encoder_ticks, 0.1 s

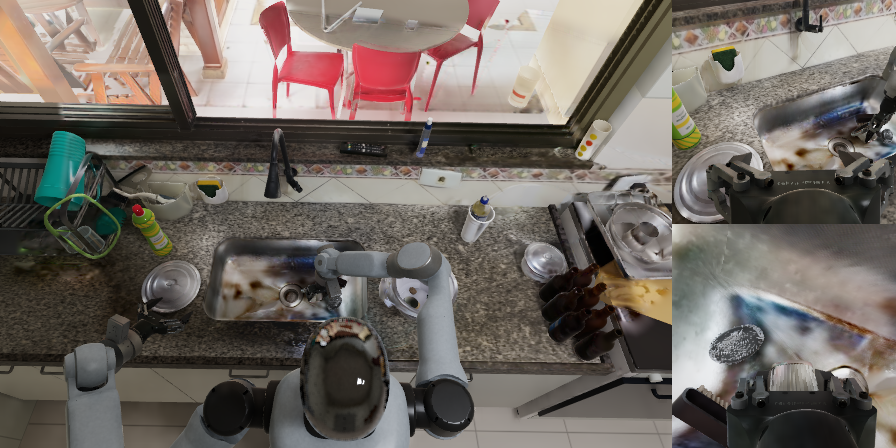R joints -160 -89 81 70 -23 30 -30, 473 79 34, 0 20 -98, -33 92 18, 53. L joints 142 -54 -114 -122 -52 35 52, 301 461 373, 76 -30 -58, -38 -92 -3, 102. Camera -157 19 1479, 56 -1 -83, 1 -100 2
222,1031,2968,2839,1782,2395,1703,53,3664,1439,748,656,1459,2442,2641,102

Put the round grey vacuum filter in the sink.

222,1035,2969,2841,1782,2390,1707,71,3664,1439,748,656,1459,2442,2641,102
